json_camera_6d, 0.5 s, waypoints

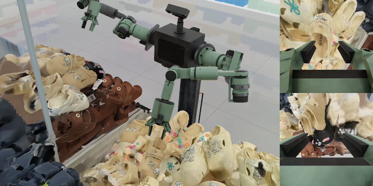R -354 -423 2071, -34 93 12, -72 -34 61, 75. L 82 215 1573, -19 90 40, -95 -27 13, 56. Camera 2248, 0 -83 -56
{"right": {"position": [-0.354, -0.423, 2.071], "rotation": [-0.606, -0.121, -0.786, -0.719, -0.338, 0.607], "gripper": 0.075}, "left": {"position": [0.082, 0.215, 1.573], "rotation": [-0.226, 0.353, -0.908, -0.955, -0.266, 0.135], "gripper": 0.056}}

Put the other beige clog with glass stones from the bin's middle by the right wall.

{"right": {"position": [-0.354, -0.423, 2.071], "rotation": [-0.607, -0.121, -0.785, -0.719, -0.337, 0.608], "gripper": 0.075}, "left": {"position": [0.072, 0.251, 1.624], "rotation": [-0.252, 0.363, -0.897, -0.953, -0.254, 0.164], "gripper": 0.056}}
